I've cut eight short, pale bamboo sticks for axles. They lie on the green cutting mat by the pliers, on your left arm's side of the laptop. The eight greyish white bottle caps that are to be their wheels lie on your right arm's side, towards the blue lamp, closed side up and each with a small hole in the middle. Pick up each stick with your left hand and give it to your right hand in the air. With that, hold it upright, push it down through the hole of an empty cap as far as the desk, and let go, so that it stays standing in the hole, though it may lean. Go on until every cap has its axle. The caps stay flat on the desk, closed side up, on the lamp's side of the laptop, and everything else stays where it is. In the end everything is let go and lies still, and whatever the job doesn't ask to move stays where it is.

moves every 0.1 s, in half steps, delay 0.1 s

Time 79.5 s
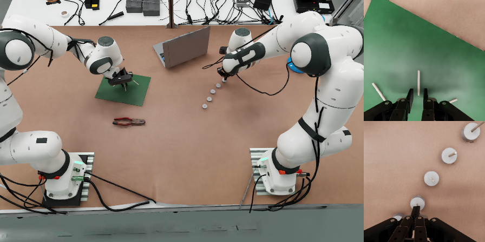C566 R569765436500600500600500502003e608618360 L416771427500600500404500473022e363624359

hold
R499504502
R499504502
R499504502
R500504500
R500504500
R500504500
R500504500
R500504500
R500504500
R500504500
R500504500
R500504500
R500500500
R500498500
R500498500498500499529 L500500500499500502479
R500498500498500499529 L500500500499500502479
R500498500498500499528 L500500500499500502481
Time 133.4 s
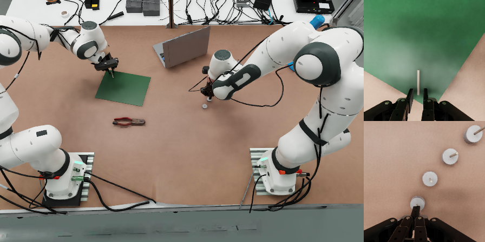C566 R544765402500600500600500502003e602612349 L392771451500600499406499466022e346635367

R500502500
R500502500
R500504500
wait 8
R500500500
R500498500
R500498500500500500528 L501500498500498500479
R500498500500500500528 L501500498500498500479
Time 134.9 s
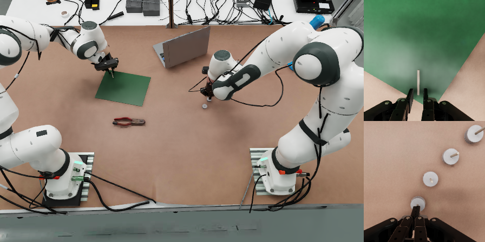C566 R544765402500600500600500502003e602613350 L393771451500600499406499466020e346635367

R500498500500500500528 L501500498500498500481
R500496500500500500515
R499492502
R501490503
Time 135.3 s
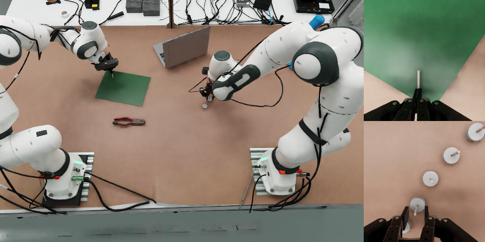C566 R544766402500600500600500502031e602613350 L393771451500600499406499465002e346635367

R502492501
R503492499
R504494498
R504494498
R504494498
R504494498
R504478498 L500484500
R504462498 L500468500
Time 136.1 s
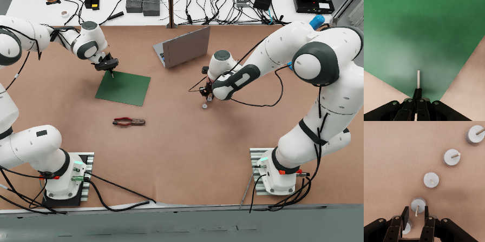C566 R544765403500600500600500502031e602612349 L393771451500600499406500465002e346635366

R503438495 L517440492
R501420494 L535412484
R499410495498500511500 L566398465494488494498
R496408495498500522500 L586396443487478490498
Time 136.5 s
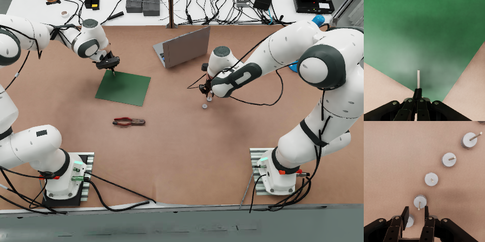C566 R542756403500600501600500501031e604609343 L399764451502600501407502465002e347633365

R490412497497498531500 L603406427481464481498
R491418495499498537500 L609418421477456477498
R483426497500500542500 L612432420473446472498
R475430499501500548500 L613440421469440467498
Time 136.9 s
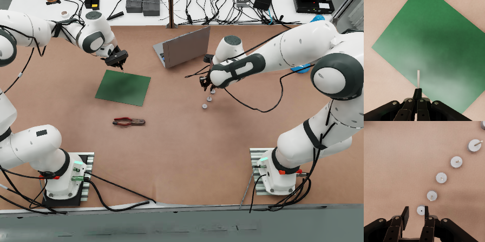C566 R537742403480598498598520501031e607604334 L418753443515599494417509446002e350628361

R466434505502500550500 L615446422468436464498
R462438509504500551500 L619448427468432460498
R454444510502500550500 L623450432469430458498
R447448510500500549500 L623454432469430458498
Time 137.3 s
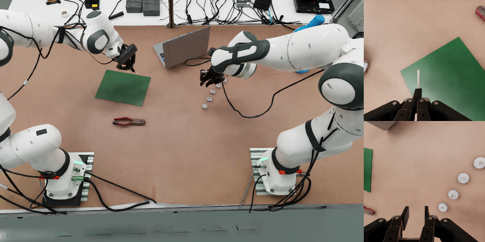C566 R529731404452588498588548501031e608602327 L441745432540591488446513417002e350626360

R438452514500500547500 L626456431469432458498
R430452518501500545500 L628458432471432459498
R423458523500502538500 L631462435472438462498
R419466526501502533500 L634464437473442463498
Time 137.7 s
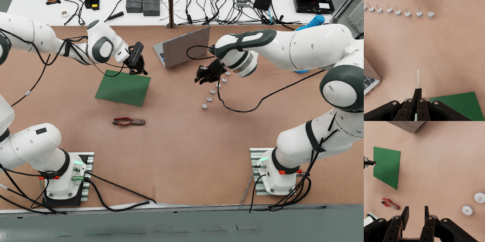C566 R519724404435576499576565502031e608602327 L461740423559580494480508402002e350626360

R412482526500502523500 L632466440478452468498
R407496526498502515500 L633468443480460471498
R406514525498502508500 L616474451485474482498
R406528527499504506500 L599478460488486488498
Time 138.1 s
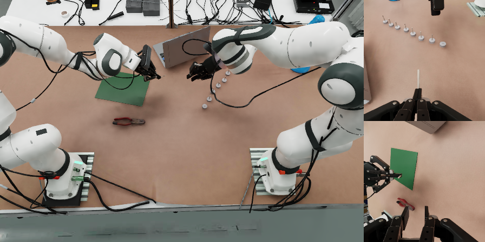C566 R509720405430572498572570504031e607603330 L477736415569573500498502400002e353627361

R422538525498506503500 L572482474492492493498
R437540523496506502500 L551484489496494495498
R459536522496506502500 L533486504498496496498
R472530523496506502500 L523490509
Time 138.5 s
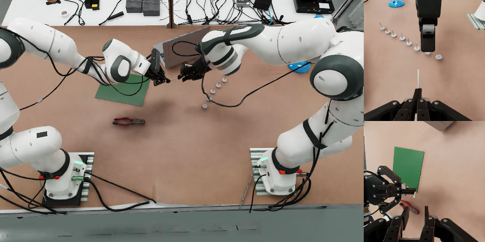C566 R499724405430571497571570504031e604606337 L487735409570571500500500400002e359627362

R482522522499506502500 L515490509
R487518518499506502500 L513492510
R490516517500506500500 L511492509
R489514514 L511492509
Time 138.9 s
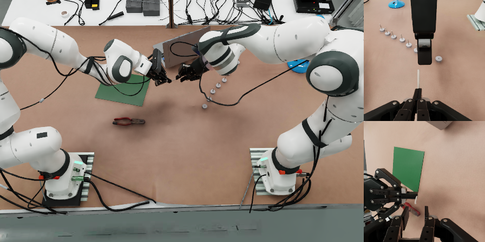C566 R498725406429571497571571503031e603607340 L488735409570571500500501400002e360628362

R491516515 L512492507
R489516514 L512492507
R491516515 L510492506
R491518515 L509494505
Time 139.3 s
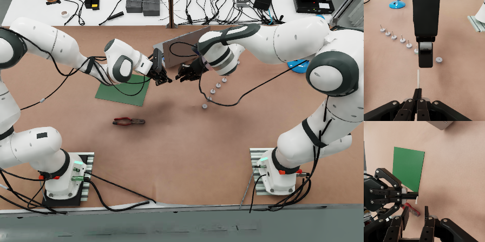C566 R498725406430571497571570503031e603607340 L489734410571571500501500400002e360628362

R491518515 L509494505
R491518515 L507496504
R490516513 L506498501
R490512508 L504498500
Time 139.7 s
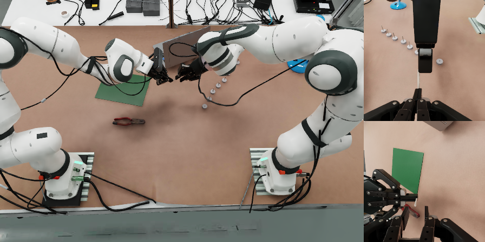C566 R497727407430571498571570502031e603608342 L490734410571570501502499400002e361628362

R492506505
R495502501 L503498499
hold
R498496499 L503498499
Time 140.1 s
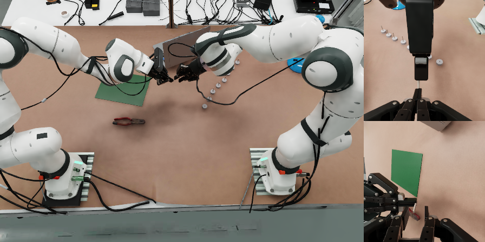C566 R496728408429571498571571500031e602609344 L490734410571570501502499400002e361628362

hold
R501498498 L503498499
hold
R501500498 L501500498
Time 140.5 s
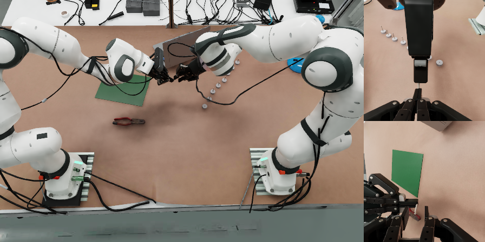C566 R495728408429571499571571500031e602609344 L491733410571570501502499400002e361628362

hold
hold
hold
hold
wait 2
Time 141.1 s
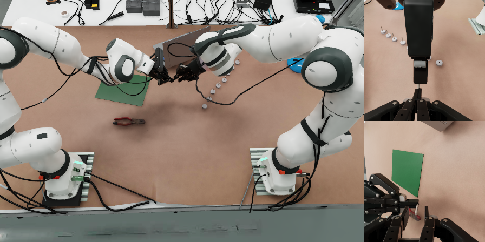C566 R495728408429571499571571501031e602609344 L491733410571570500502499400002e362628362

R501502498500500500468
R501502498500500500468
R501502498500500500470
R501502498500500500487
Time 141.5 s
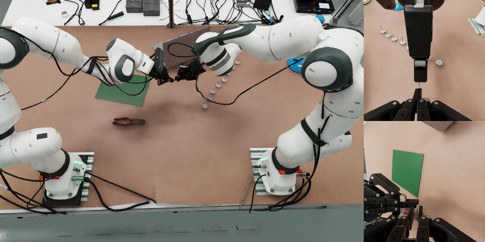C566 R495728408429571499571571501003e602609344 L491733410571570500501499400002e362628362

hold
hold
L500500500500500500519
L500500500500500500519
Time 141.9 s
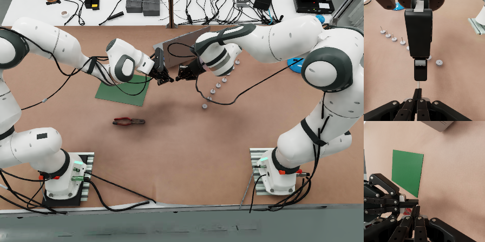C566 R495728408429571499571571501003e602609344 L491733410571570500501500400010e362628362

L500500500500500500519
L500500500500500500505
R514490499 L488488500
R526478499499500497496 L477476500
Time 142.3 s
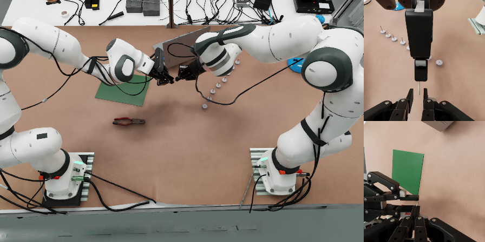C566 R495728408429571499571571501003e602609344 L491733410571570500501500400022e361627362

R560472490500500484496 L454454498
R592466479501500468496 L433436494
R625478459500500446496 L413426489
R641492441499502432496 L402426485
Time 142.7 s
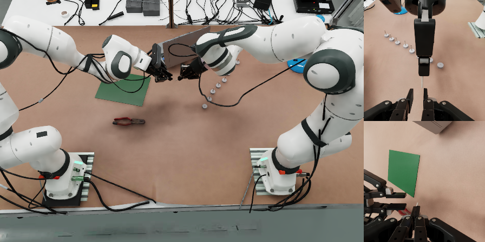C566 R502727408437578499578563503003e603607339 L486725412573568501502500400022e355624359

R646516429501502421496 L404434481500502507500
R642538427501504417496 L411444481500500507500
R633560431502504419496 L430458481500500507500
R625574440503506422496 L445470483500500507500
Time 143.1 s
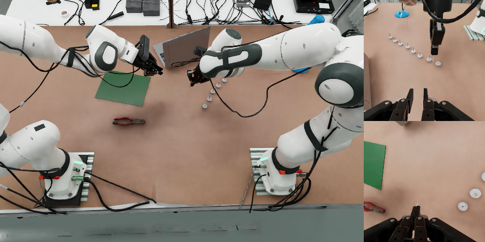C566 R521733397477597499597523504003e605603330 L474714411572569501502499400022e345618350

R610590454503506441496 L462482486
R596600465502506459496 L471488490
R572602478500504477496 L479492492
R556600489501504487496 L484494495
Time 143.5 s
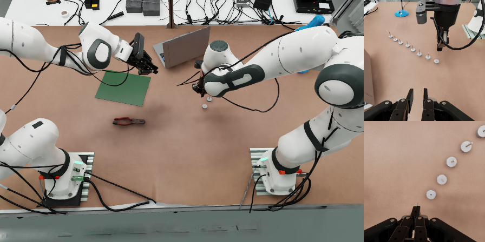C566 R533746390497600499600503504003e604604333 L471712410572569500501499400022e343616346

R534580497502504492496 L486496496
R522564502501504494496 L488496497
R514542504503504495496 L488496497
R512526507503504495496 L488496497
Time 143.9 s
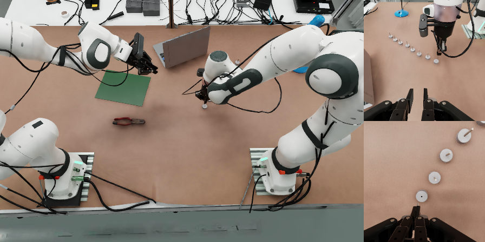C566 R536756389498600498600502503003e602607338 L471712410572570500501499400022e342616346

R511512509505504496496 L488498497
R511506509505502496496 L489500498
R510504511506502494496 L494500499
R511504509506502494496
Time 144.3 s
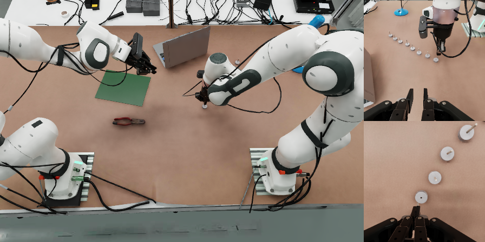C566 R536757389498600498600502503003e602608340 L469712409571571501501500400022e342615344

R511506509505504496496
R511506509505504496496 L504498500
R511508509505504496496 L503498502
R512508507503504495496 L503498502
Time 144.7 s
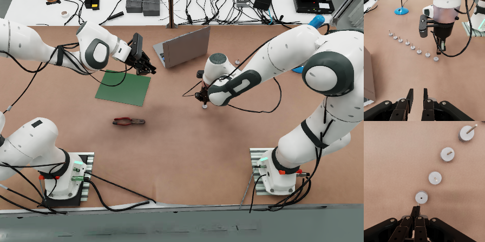C566 R535757389498600498600502503003e602608340 L469712409570571501502500400022e343615344

R512508507503502495496 L503498502
R512508507503502495496 L503498502
R511508509505502496496
R509508508
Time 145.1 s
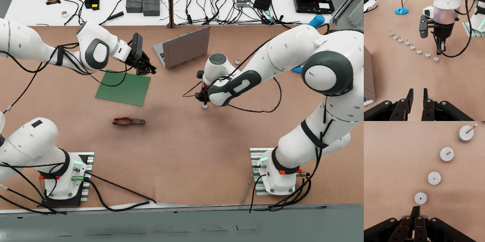C566 R536758390499600499600501503003e602608341 L469712409570571501502500400022e343615344

R504506505
R503504502
R503504502
R503504502
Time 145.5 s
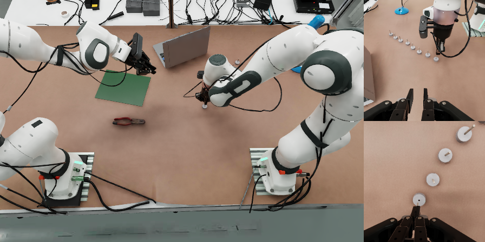C566 R536759390499600499600501502003e601608341 L469712409570571501502500400022e343615344

R503504502 L503498502
R503504502
R503504502
R503504502
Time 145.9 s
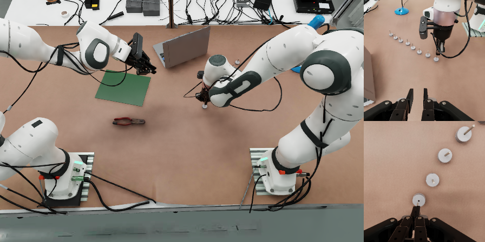C566 R537759390500600500600500502003e601608342 L470712409570571501502500400022e343615344

hold
hold
hold
hold
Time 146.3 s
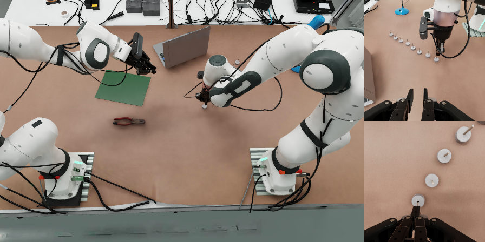C566 R537760390500600500600500502003e601609342 L470712410570571501502500400022e343615344

hold
hold
R500502500
hold
R498502499
R498504499
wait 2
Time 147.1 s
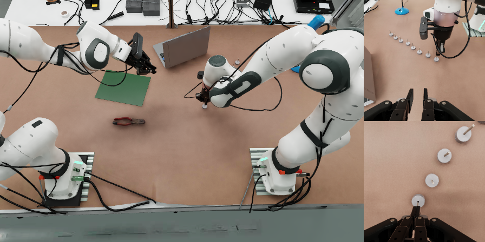C566 R537760390500600500600500502003e601609342 L470712410570571501502500400022e343615344

R499504502
hold
R499504502
hold
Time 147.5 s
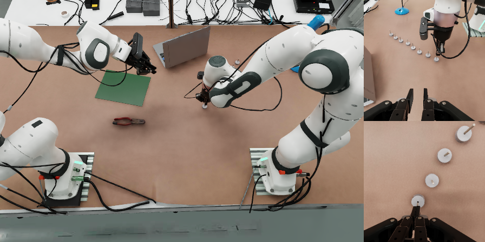C566 R537761390500600500600500502003e601609343 L470712410570571501502500400022e343615344

R497504501
hold
R499504502
hold
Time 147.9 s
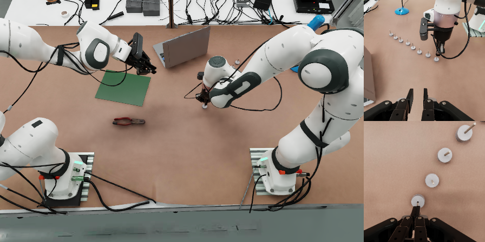C566 R537761390500600500600500502003e601609343 L470712410570571501502500400022e343615344

R499502502
R499502502
R497502501
R497504501
R497504501
